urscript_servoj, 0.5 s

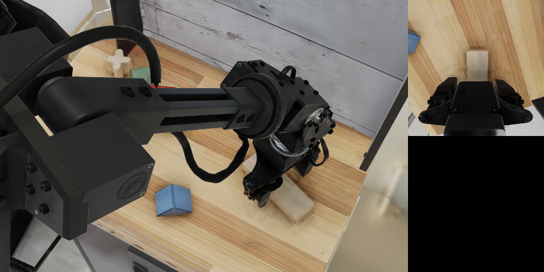R joints -24 20 22 4 48 -93, 295 -128 29, 0 0 -100, 92 -40 0, 51. Camera 16 -177 611, 44 22 -87, 46 -89 0
servoj([-0.4105, 0.3490, 0.3899, 0.0613, 0.8392, -1.6213])
rq_move(0)

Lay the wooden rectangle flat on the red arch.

servoj([-0.3972, 0.3799, 0.3966, 0.0632, 0.8005, -1.6206])
rq_move(167)
